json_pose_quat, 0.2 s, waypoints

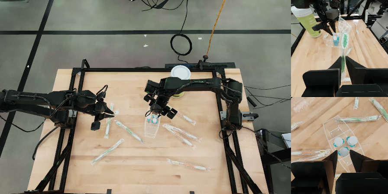R 35 -47 101, -32 25 -91, 61 79 1, 29. L -5 172 192, -4 -76 -65, -100 6 -1, 8. Camera -294 -10 1035, 42 2 -91, 2 -100 -2
{"right": {"position": [0.035, -0.047, 0.101], "rotation": [0.196, -0.313, -0.927, -0.069], "gripper": 0.029}, "left": {"position": [-0.005, 0.172, 0.192], "rotation": [0.301, 0.622, -0.662, 0.289], "gripper": 0.008}}

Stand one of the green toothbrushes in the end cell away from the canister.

{"right": {"position": [0.024, -0.069, 0.124], "rotation": [0.173, -0.435, -0.883, -0.028], "gripper": 0.028}, "left": {"position": [-0.006, 0.173, 0.192], "rotation": [0.303, 0.620, -0.664, 0.289], "gripper": 0.000}}
